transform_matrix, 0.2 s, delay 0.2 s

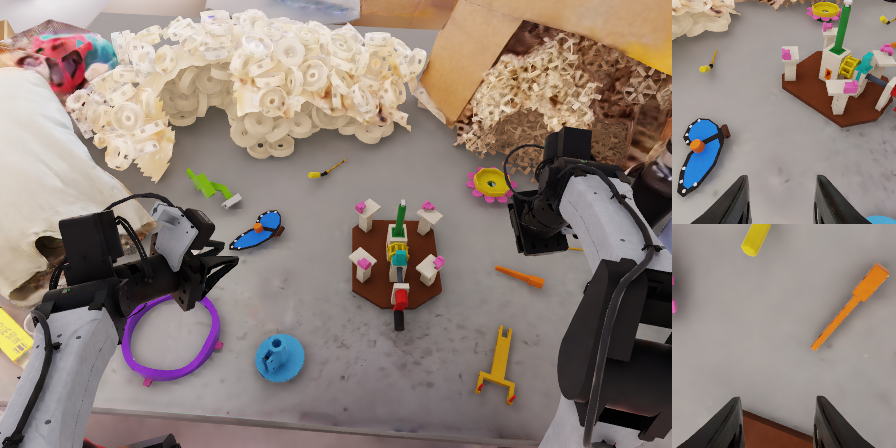R 450 -270 122, 38 -2 -92, -90 -22 -37, 37. L 297 207 192, 70 -57 -42, -63 -77 0, 34. Camera -66 -12 752, 62 8 -78, 13 -99 0
right matrix: 0.198 -0.903 0.381 0.450 -0.974 -0.224 -0.025 -0.270 0.107 -0.366 -0.924 0.122; gripper: 0.037
left matrix: 0.320 -0.633 0.704 0.297 -0.268 -0.774 -0.574 0.207 0.909 -0.005 -0.418 0.192; gripper: 0.034

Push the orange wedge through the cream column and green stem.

right matrix: -0.092 -0.983 0.159 0.426 -0.993 0.103 0.062 -0.301 -0.077 -0.152 -0.985 0.103; gripper: 0.038
left matrix: 0.320 -0.634 0.704 0.297 -0.268 -0.774 -0.574 0.207 0.909 -0.005 -0.417 0.192
